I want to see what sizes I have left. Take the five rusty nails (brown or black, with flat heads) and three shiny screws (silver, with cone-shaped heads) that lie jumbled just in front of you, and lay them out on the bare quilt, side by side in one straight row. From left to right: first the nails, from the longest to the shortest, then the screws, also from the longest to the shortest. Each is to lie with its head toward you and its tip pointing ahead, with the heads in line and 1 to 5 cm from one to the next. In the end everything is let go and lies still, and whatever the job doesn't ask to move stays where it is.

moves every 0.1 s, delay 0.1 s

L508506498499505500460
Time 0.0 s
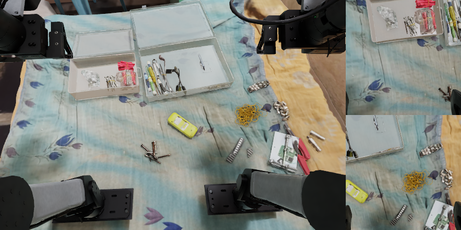C561 R563573333499588547600500502098 L434575327499590543600498507098

L516513496498510500460
L528526490496518500460
L537533486497524500460
L543539483497529502467
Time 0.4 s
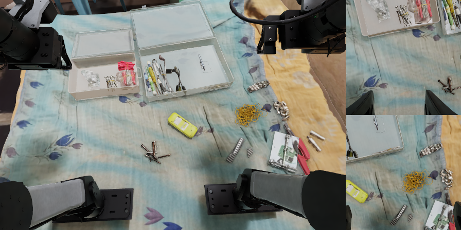C561 R563573333499588547600500502098 L441584324505594535600497494030

L546544482496532504487
L549547484496534505500
L549549484497535506500
L548549485498534506500
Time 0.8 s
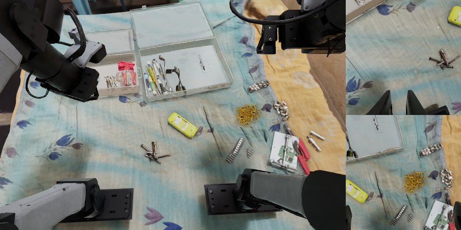C561 R563573333499588547600500502098 L458602315512597520591497459017

L548549486498534506500
L547547486498533506500
L548547485498532507500
L547532484497532508500
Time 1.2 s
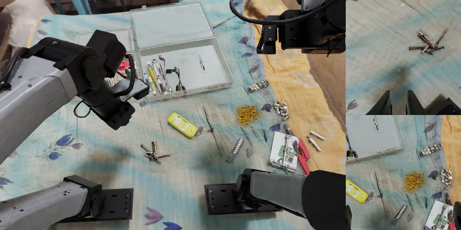C561 R563573333499588547600500502098 L474619307511599508568498427017

L548515483497532509500
L546503487499529508500
L545498490501527506500
L534512493501521505500
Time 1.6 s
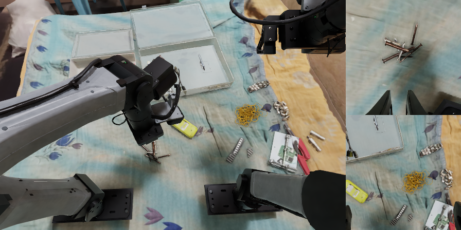C561 R563573333499588547600500502098 L490624301504600501539499408017

L526527495501516504500
L515539498501510503500
L508545499501507502500
L504538501501504501500
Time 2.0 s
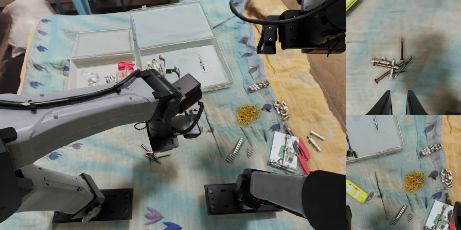C561 R563573333499588547600500502098 L495635298499600499526500403017

L504529503502502500500
L505520504502502499500
L503516502
L502512500500500499500
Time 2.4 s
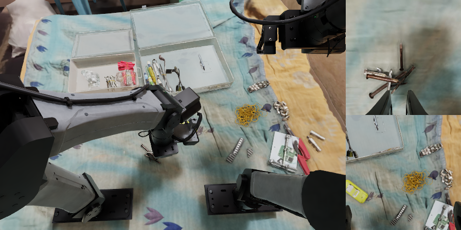C561 R563573333499588547600500502098 L496643299499600500525501403017

L500509498499499500500
L500506498
L499504497
L499503497
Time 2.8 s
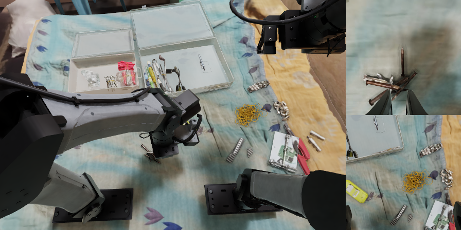C561 R563573333499588547600500502098 L497644299500600501525501403017

L498503496
L498503496
L498503496
L498503496
L498503496
L498503496
L498502497
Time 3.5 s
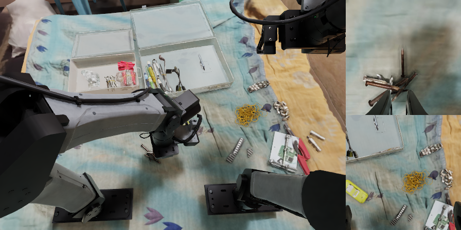C561 R563573333499588547600500502098 L496645299499600500525501403017

L499500497
L500500498
L500500498
L500500498
L500500498
L500500498
L500500498
hold
L501501499
L501503500500500499500
L502512501
L502520502
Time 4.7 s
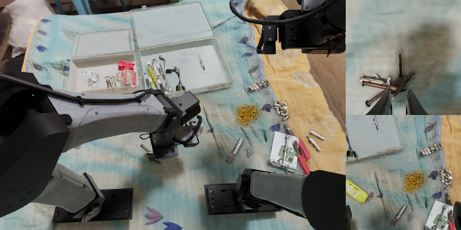C561 R563573333499588547600500502098 L496646298499600499525500403017

L503524502
L504524503
L505519505503499497500
L506516505503500497500
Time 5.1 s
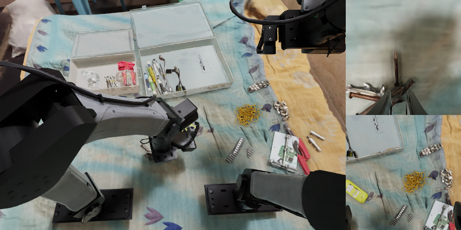C561 R563573333499588547600500502098 L495654297497600498525499403017

L506513505503500497500
L506512505502500497500
L504511505
L504510504
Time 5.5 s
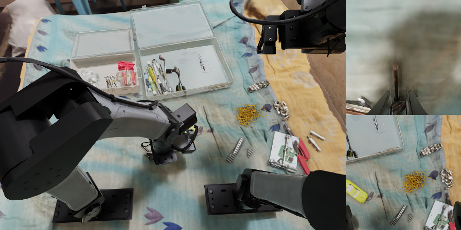C561 R563573333499588547600500502098 L495659297498600498525499403017

L503508504
L502506503
L502503503
L502501503
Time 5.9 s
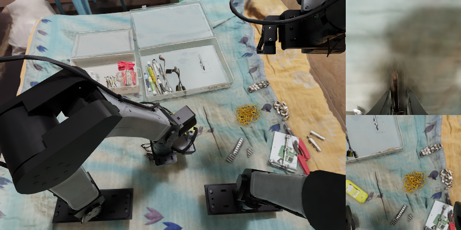C561 R563573333499588547600500502098 L496661297499600499525499403017

L502500503
L501500503
L501500502
L501500502
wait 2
L500500501500500500483
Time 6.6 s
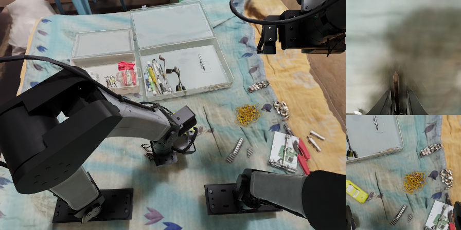C561 R563573333499588547600500502098 L496661298499600499525500403017

L500500501500500500483
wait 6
L503491502
L504482504501500499497
L504473504
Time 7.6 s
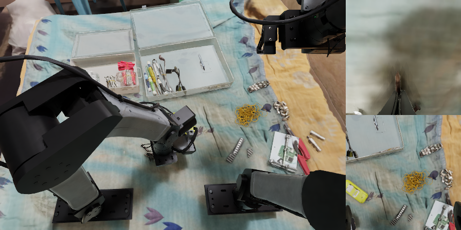C561 R563573333499588547600500502098 L496660298499600499525499403004

L503465503
L493464506501491499497
L482466509500482500497
L463471517499464501497
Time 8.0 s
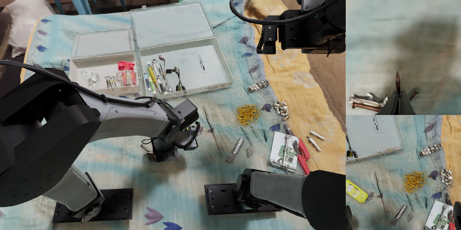C561 R563573333499588547600500502098 L496652300500600500530500405004

L450473524499451501497
L441479532501439500497
L437486536502432499497
L438492535503432500497
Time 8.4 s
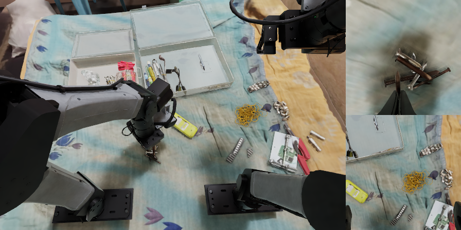C561 R563573333499588547600500502098 L478647310500600500578500437003

L440494533503435501497
L454499528504448501497
L465504526504459501497
L479512519503473501497
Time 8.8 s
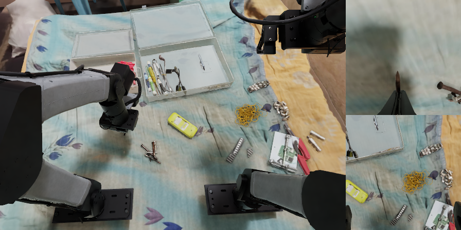C561 R563573333499588547600500502098 L462648317500600499600500491003

L487516516504482501497
L493515513504490501497
L495515508504494502497
L497512504502497501497
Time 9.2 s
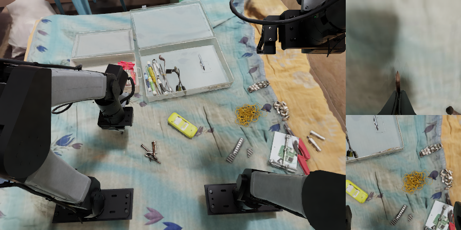C561 R563573333499588547600500502098 L459653320500600500600500504003

L499509501502499501497
L499504502
L498501502
L498500502
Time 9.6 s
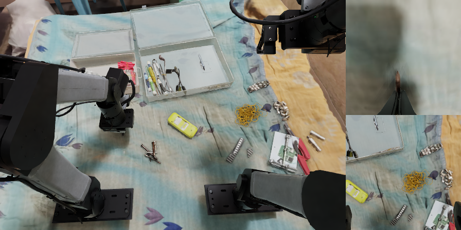C561 R563573333499588547600500502098 L459655320501600500600499504003

L498500501
L498500500
L497500500
L497500500
L497500500
L497500500
L497500500
L497500500
L498500499
L498500500
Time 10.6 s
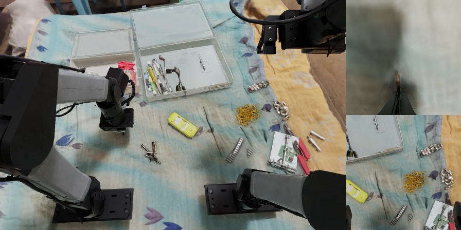C561 R563573333499588547600500502098 L459656320501600501600499505004

L498499500
L498499501
L498499501
L498499501500500501519
L498499501500500501520
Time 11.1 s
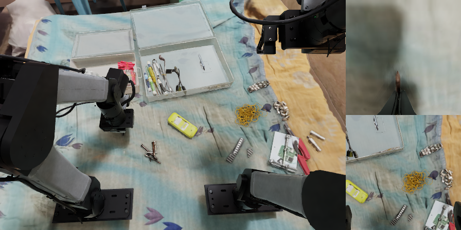C561 R563573333499588547600500502098 L459656320501600501600499505007

L498499501500500501515
L498499501
L499499501
hold
L499489503501501500500
L499480505502500500500
L500471504
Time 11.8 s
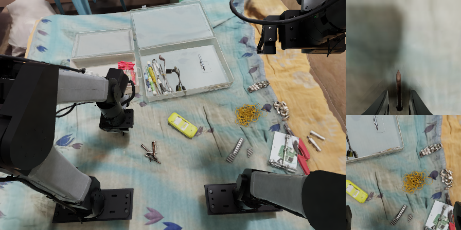C561 R563573333499588547600500502098 L459655320500600500600500505022

L500463505
L504463500502509499500
L508467494499518499500
L513478487498535500500
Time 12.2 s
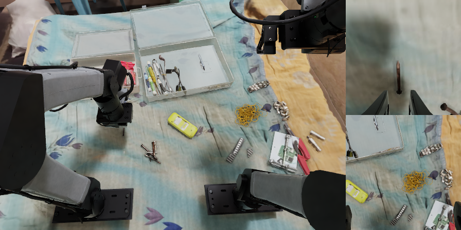C561 R563573333499588547600500502098 L460646321501600503600499501022

L518486483498547500500
L522491481499561500500
L524493481500569499500
L524495478500574499500
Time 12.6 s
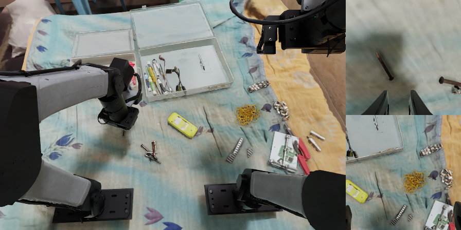C561 R563573333499588547600500502098 L466644317500600501588500452022

L524495477500576499500
L524495478500577499500
L525495478500578499500
L524496478500578499500
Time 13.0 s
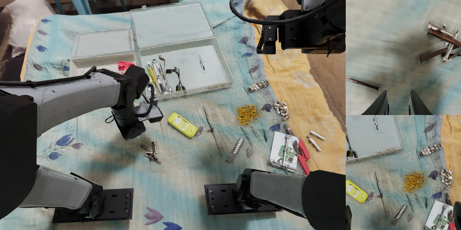C561 R563573333499588547600500502098 L474644311500600500532500405022

L524496478500578499500
L521496480500578500500
L519496481501578502500
L517496482501574502500
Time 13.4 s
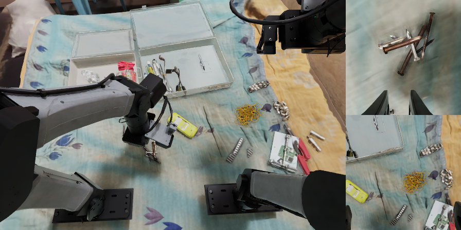C561 R563573333499588547600500502098 L481644306499600500457499410022

L516496482501569501500
L512496485500556501500
L509496488500545500500
L506496492500531500500
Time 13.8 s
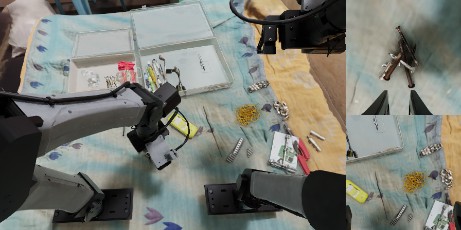C561 R563573333499588547600500502098 L486644302498600501417499445022

L504495495500521499500
L502503497500513499500
L502511498500508498500
L501514497500505499500
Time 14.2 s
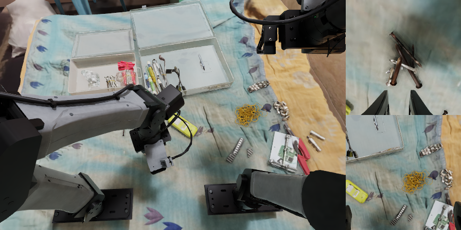C561 R563573333499588547600500502098 L487645301498600502407499463022

L500515496499503499500
L502511497499501499500
L503508496498500498500
L503504497
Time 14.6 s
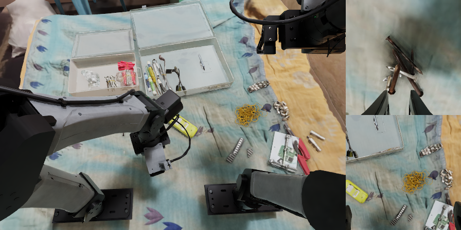C561 R563573333499588547600500502098 L487648301498600502407499464022

L502503496
L501502495
L501501494
L500502494
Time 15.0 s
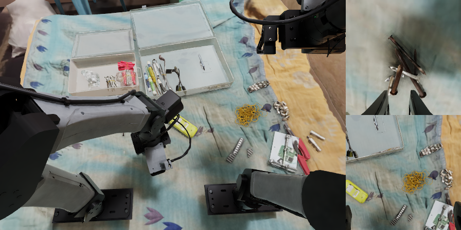C561 R563573333499588547600500502098 L487649301499600502407500464022

L500501494
L500501494
L501501494
L501501494
L501501494
L500501494
L500501494
L500501494
L503505494497499498500
L505508494497497497500
L505513495497497497500
L505515496498497497500
L505514497499498498500
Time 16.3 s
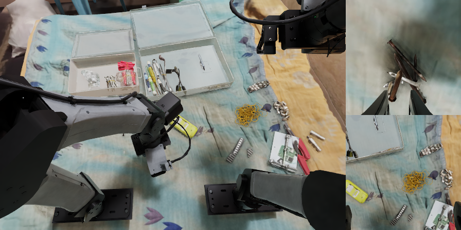C561 R563573333499588547600500502098 L487652300499600501408499462022

L505513497499498498500
L505511498
L504511497
L501509498499500499500
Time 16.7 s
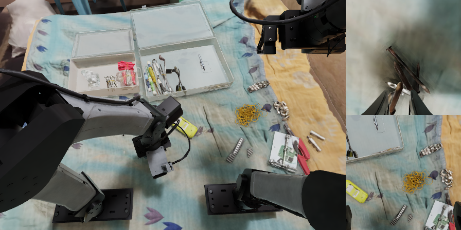C561 R563573333499588547600500502098 L488656300499600501408499461022

L500507499499501499500
L500504499
L500502498
L500501497
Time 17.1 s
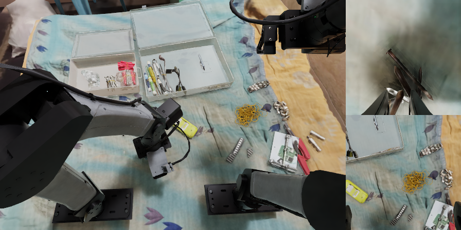C561 R563573333499588547600500502098 L488657300499600501408500461022

L500501497
L500501497
L500501497
L500501497
L500501497
L500501497
L500501497
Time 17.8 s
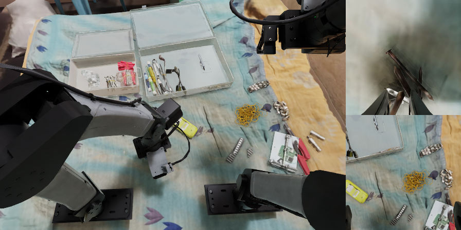C561 R563573333499588547600500502098 L488658300500600501408500461022

L500500498
hold
hold
hold
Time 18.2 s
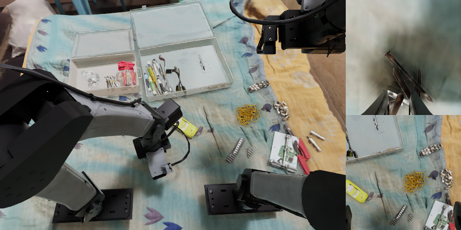C561 R563573333499588547600500502098 L488658300500600500407500462022

L500500499500500500478
L500500499500500500478
L500500499500500500493
L500500500500500500495
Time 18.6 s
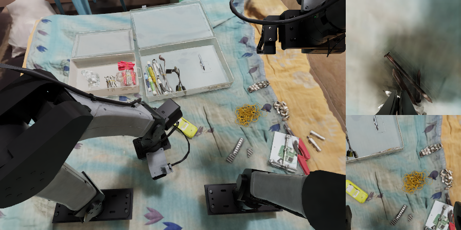C561 R563573333499588547600500502098 L488658300500600500407500462005

L501499500500500500495
L501499500500500500495
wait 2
L502491502
L503482503501500499495
L503472503
L503465503
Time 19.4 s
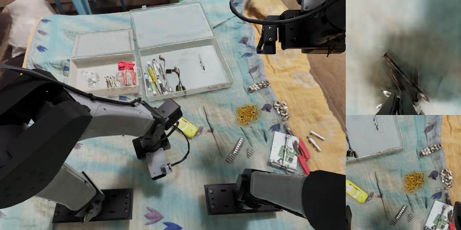C561 R563573333499588547600500502098 L488656300499600499407499462005

L496465505502491500495
L489468505501482502495
L479478509500466503495
L474484514501453503495
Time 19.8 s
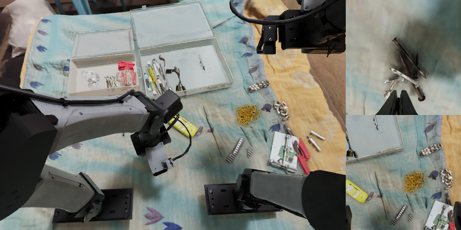C561 R563573333499588547600500502098 L486647301500600500413500451005

L470489519502440504495
L470490523503433504495
L469491526504427504495
L469492527504425504495
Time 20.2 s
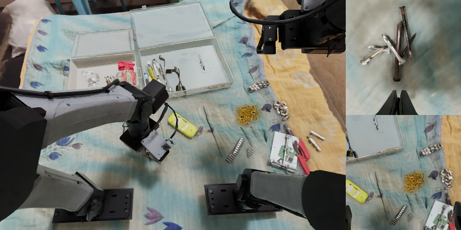C561 R563573333499588547600500502098 L477646306497600499457498410005

L468495525503424505495
L468496525502424505495
L470496524501423504495
L472495524500423502495
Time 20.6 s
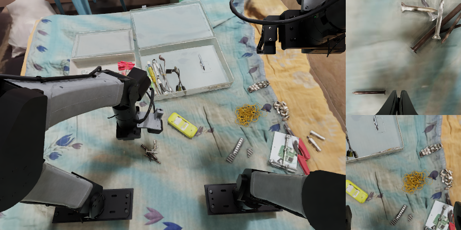C561 R563573333499588547600500502098 L467646313495600496530497405005

L472495524499423502495
L472495524499423502495
L474496523499427502495
L476496522499432502495
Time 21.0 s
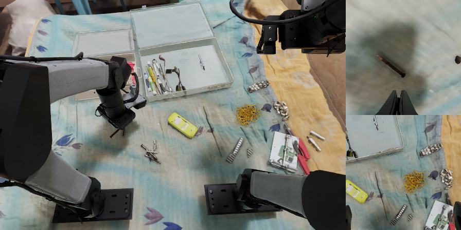C561 R563573333499588547600500502098 L458646320498600491587497451005

L482501518499445502495
L486506516500455501495
L491514511500470501495
L493518511501479501495
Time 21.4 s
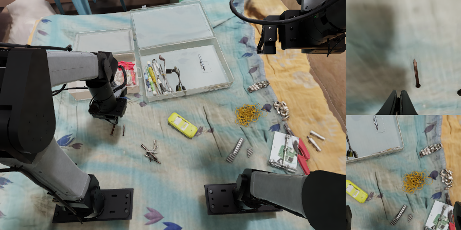C561 R563573333499588547600500502098 L453648323502599488600498496005

L495519510502488501495
L496518507503492501495
L496513504502496502495
L495510504502499503495
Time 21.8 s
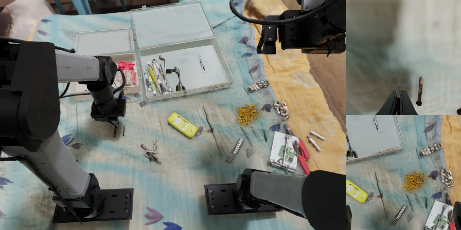C561 R563573333499588547600500502098 L453653324503599488600497504005

L495506505502499503495
L495504504502499503495
L495502503501499503495
L495502502501499503495
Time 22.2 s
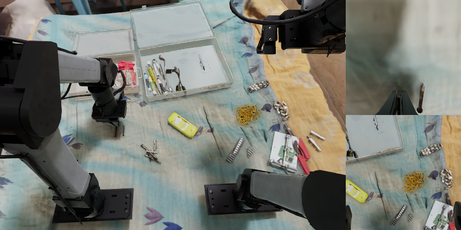C561 R563573333499588547600500502098 L453654325503599489600497504005

L495502502501499503495
L495502502501499503495
L495502502501499503495
L495502502500499503495
L495501501500499503495
L495501501500499503495
L495501502501499503495
L495501502501499503495
L495501502501499503495
L494500502501499504495
L492500501501499505495
L493500501500499504495
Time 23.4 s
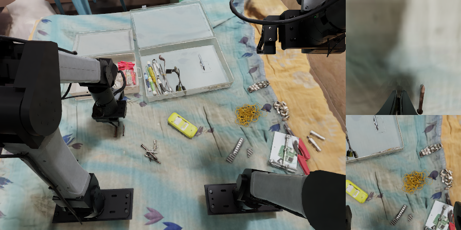C561 R563573333499588547600500502098 L453654325503599489600498504005

L493501501500499504495
L495501501500499502495
L497501501
L497501501
L497501501
L497501501
L497501501
L497501501
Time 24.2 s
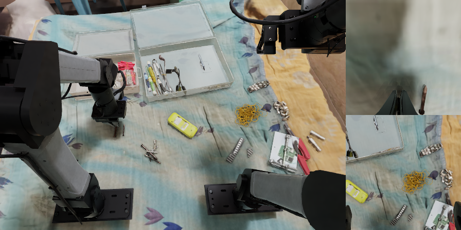C561 R563573333499588547600500502098 L453655325502599488600499504005

L497500502
L498500502
L499500502
L499499502
